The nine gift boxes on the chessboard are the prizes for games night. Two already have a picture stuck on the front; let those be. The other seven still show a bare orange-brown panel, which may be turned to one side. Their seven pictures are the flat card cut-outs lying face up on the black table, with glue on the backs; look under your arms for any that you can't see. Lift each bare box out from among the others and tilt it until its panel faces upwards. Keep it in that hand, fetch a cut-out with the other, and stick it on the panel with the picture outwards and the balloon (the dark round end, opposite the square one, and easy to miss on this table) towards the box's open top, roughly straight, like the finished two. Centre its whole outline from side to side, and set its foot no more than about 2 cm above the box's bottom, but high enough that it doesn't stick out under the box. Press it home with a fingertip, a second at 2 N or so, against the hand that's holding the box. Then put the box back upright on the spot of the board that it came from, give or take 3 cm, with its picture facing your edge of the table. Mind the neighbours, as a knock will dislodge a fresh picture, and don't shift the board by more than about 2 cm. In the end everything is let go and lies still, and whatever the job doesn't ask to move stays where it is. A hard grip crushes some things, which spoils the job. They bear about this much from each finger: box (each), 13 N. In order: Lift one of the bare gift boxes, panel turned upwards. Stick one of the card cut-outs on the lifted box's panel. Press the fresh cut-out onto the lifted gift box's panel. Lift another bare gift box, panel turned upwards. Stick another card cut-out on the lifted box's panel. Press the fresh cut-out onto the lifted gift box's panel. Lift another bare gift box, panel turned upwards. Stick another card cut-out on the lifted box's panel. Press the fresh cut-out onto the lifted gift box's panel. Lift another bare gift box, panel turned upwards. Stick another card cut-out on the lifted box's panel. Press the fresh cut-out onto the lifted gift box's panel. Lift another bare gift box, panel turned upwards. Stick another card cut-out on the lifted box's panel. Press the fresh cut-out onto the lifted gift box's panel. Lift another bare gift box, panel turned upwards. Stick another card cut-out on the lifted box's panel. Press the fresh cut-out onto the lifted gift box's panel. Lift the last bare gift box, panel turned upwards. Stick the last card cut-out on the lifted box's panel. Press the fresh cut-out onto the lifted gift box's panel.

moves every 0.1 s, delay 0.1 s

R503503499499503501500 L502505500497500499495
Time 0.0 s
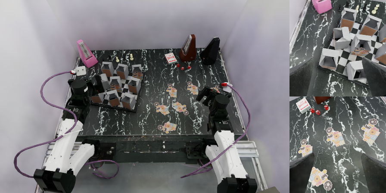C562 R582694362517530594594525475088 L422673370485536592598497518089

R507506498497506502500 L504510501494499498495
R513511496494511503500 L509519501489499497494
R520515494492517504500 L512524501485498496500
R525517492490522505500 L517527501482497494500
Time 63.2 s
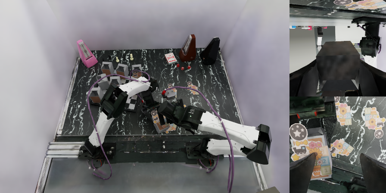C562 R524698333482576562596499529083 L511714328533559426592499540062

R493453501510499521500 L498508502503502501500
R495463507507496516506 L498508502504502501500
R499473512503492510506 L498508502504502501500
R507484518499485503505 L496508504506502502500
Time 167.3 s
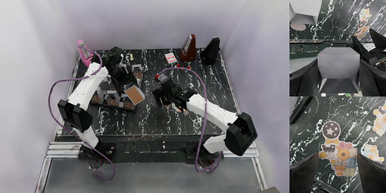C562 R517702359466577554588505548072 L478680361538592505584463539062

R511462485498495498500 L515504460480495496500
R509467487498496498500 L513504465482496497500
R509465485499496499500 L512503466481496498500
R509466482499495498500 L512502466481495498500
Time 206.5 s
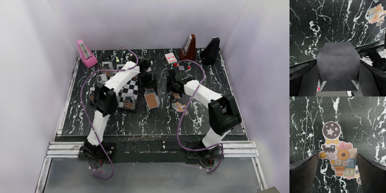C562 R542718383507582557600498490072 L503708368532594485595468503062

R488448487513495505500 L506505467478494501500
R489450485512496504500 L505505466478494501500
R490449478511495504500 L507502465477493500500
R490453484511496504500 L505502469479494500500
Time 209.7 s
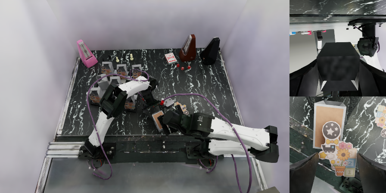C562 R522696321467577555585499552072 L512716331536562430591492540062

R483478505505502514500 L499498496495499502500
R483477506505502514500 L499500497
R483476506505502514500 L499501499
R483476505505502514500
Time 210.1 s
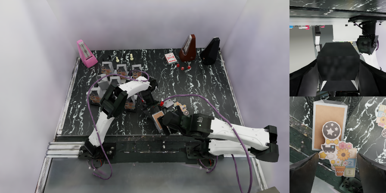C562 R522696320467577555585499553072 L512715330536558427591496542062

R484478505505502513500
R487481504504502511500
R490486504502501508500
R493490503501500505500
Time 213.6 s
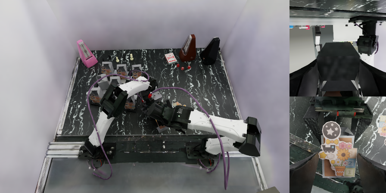C562 R511698330476579557589495544072 L512715330535558427591497542062

R499501502
R499501502
R499500502
R499500502
hold
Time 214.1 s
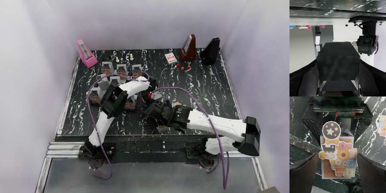C562 R511699331477579557590494544072 L512715330535558427591497542062

hold
hold
hold
R500500500500501500514
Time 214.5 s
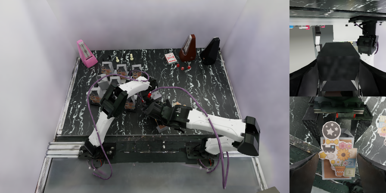C562 R511699331477579557590494544072 L512715330535558427591497542062

R500500500500501500511
R500500500500501500508
hold
hold
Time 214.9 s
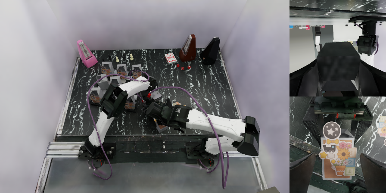C562 R511698331477579557590494544083 L512715330535558427591497542062

hold
R501494499501500503500
R502488499502500505500
R504483499503501507500
R507479500504501508500
R518483505504505508500
R527489509503508507500
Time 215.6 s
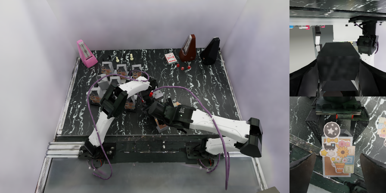C562 R511695331473576559590498544083 L512715330535558427591497542062

R527496509502508504500
R528507507500508500500
R523513505499506498500
R523517505499506497500
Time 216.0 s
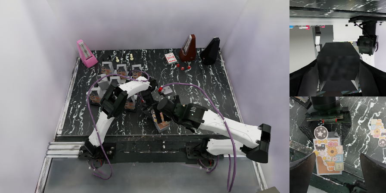C562 R518690334473573563593503536083 L512715330535558427591497542062

R519514502499504497500
R512513499499502497500
R507514499498501496500
R506516499498501495500
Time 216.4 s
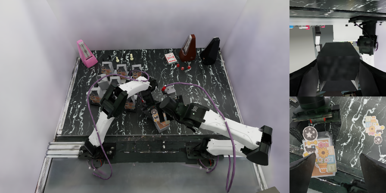C562 R522692336477574564595502533083 L512715330535558427591497542062

R505519499497501494500
R504520498497500494500
R504518498497500494500
R504517498497500495500
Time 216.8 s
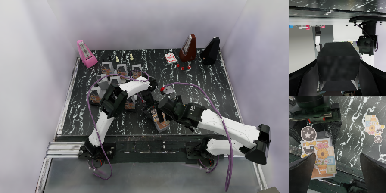C562 R521694336479575562595500532083 L512715330535558427591497542062

R504517498497500495500
R505515497498500496500
R505513497498500497500
R505511497499500497500
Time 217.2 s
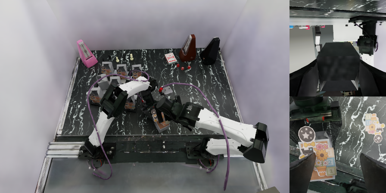C562 R521696336481577561595498532083 L512715330535558427591497542062

R505511497499500497500
R505511497
R505511497
R504509498
R502504499
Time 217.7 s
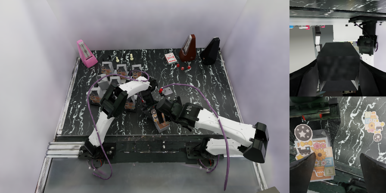C562 R522698336482577561595496532083 L512715330535558427591497541062

R502502500
R502502500
R502502500
R502501500
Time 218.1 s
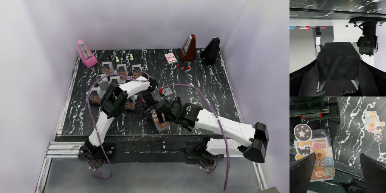C562 R522699336482578561595496532083 L512715330535559427591497541062

R502501500
R502501500
R502501500
R502500500 L500498499
R502500500 L500498499
R502500500 L500498499
L500498499
hold
hold
hold
L500498499
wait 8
R501494499501500502500
R502487498502500505500
R502476497505500509500
R501467497506499513500
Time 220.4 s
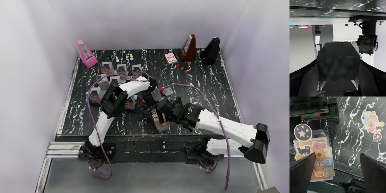C562 R523697335482577562595497532083 L512714330536557426591497542062

R497459498508499517500 L500505502503501500500
R493455499508498519500 L500506503504501500500
R496468506502498513506 L500506503504501500500
R500480514496497507506 L500506503504501500500
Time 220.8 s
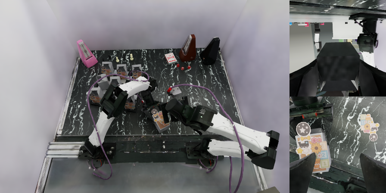C562 R527690334476571566595503531083 L512714329536556425591498542062

R505490524490495502505 L499508505506501501500
R507497530487492501500 L498509507508502501500
R502499527487489502500 L498509507508502502500
R497502527491487503500 L497510510510502502500
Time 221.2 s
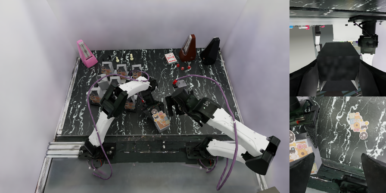C562 R534690340483577562597502525088 L512715330536558427591496542062

R494504528494486504500 L497510513512503502500
R495507534497487505500 L497511516515503502500
R491501531500489507500 L498508514513503501500
R488505533502490507500 L497507517515503502500
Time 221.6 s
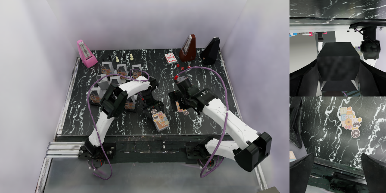C562 R542698347487587548596499528088 L511718332533565431592494538062

R487510534503490507500 L496506520517503502500
R490518538502491505500 L495506524519503502500
R490516534502493506500 L496504522517503501500
R490520531502492505500 L495499524518503501500
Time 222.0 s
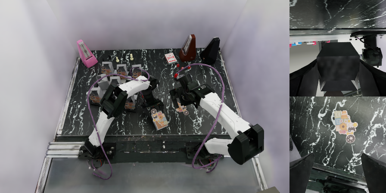C562 R545704353488590542595498531088 L510722336529573438594493535062

R490522530502492505500 L495495526519503501500
R493529531501492504500 L494494529521503501500
R492523528501493505500 L494492525518502500500
R493525526501493505500 L493489529521502500500
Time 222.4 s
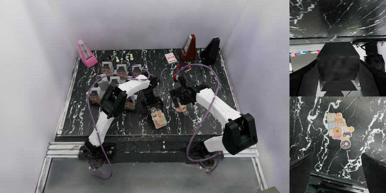C562 R548713357491592537594496533088 L510723339525579445595491531062

R493526526501494505500 L492487533524502501500
R492522524502494506500 L493487532523501501500
R492522522501495506500 L493484536526502501500
R491517521502495507500 L491482539528502502500
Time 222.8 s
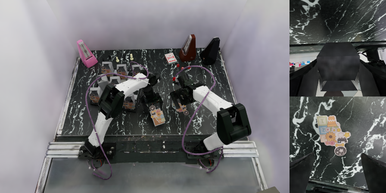C562 R551724359495595530593494536088 L508722345522588458596488526062

R488509521504495508500 L490480544532502502500
R487505519505496508500 L488477547534501502500
R485499517505496509500 L487475550535501503500
R485497516506497509500 L485475551535501503500
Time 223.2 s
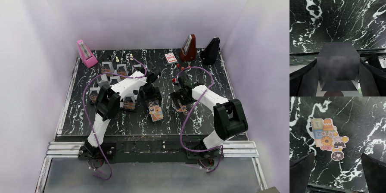C562 R553728361495596528593494537088 L506718353519596479597485520062

R485497516505497509500 L483476553534500504500
R485497516505497509500 L482476555534499504500
R486497514505497508500 L480474557534499504500
R489497511504498506500 L479472558534498504500
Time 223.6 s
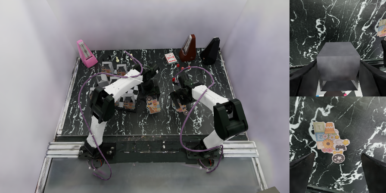C562 R551728362492595529592496538088 L503712364517598504598483513062

R492497508503499504500 L478469558534498504500
R495497505 L477467558534498503500
R498498503 L482472547528498502500
R500498502 L480469546528498502500
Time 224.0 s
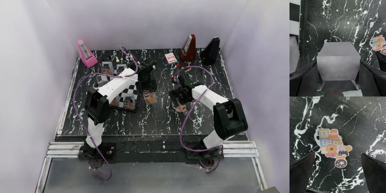C562 R549728364487594532592499540088 L498706376515595528598482508062

R500498502 L479467547528498502500
R500498502 L480469543526498502500
R500498502 L474465542526498502500
R500498501 L469462540526498502500
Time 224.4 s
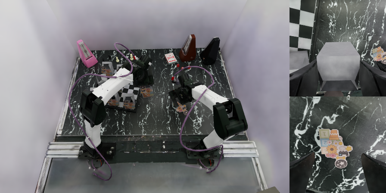C562 R549728364487594531592499540088 L494701383514590542598483504062

R501498501 L467463536525498503500
L467464533523498503500
L471467528521498503500
L475473524517499503500
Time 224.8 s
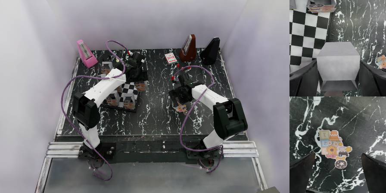C562 R548727365487594532592499540088 L485694390513582556599485500062

L478477521515498503500
L481479520514498502500
L483481518513497501500
L484480516512497501500
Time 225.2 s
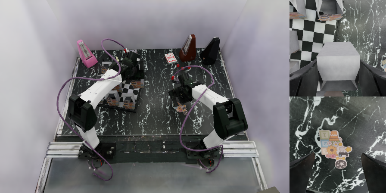C562 R548727365487594532592499540088 L481692392512578561599488496062

L484479517512496501500
L484479517512496501500
L484480516512496501500
L486482515511496500500
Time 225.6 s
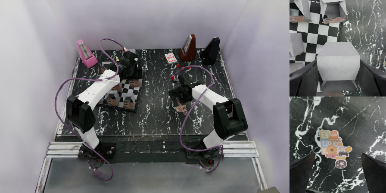C562 R548727365487594532592499540088 L478690393511577563599489495062

L489483514511496500500
L491483514510496499500
L492484514510496499500
L493484514509496499500
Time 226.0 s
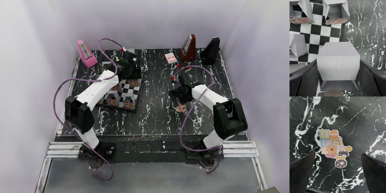C562 R549727365487594532592499540088 L477690393511576564599490495062

L492484514509495499500
L493485512508496499500
L496488509507497499500
L499494506504498499500
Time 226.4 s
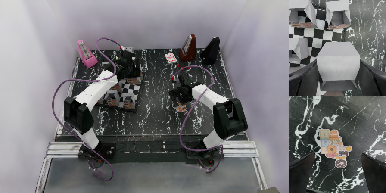C562 R549727365487594532592499540088 L475687396509572569599490497062

L501499503
L501503501
L501504499
L501504499
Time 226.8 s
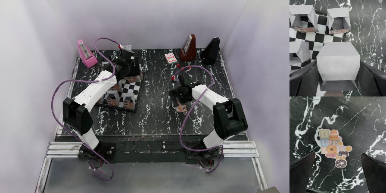C562 R549727365487594532592499540088 L475684397509569572599489498062

L501504499
L501504499
L501504499
L501504499
L501504499
L501504499
L501504499
L501504499
L501504499
L501504499
L501503499
L501503499
L501502499
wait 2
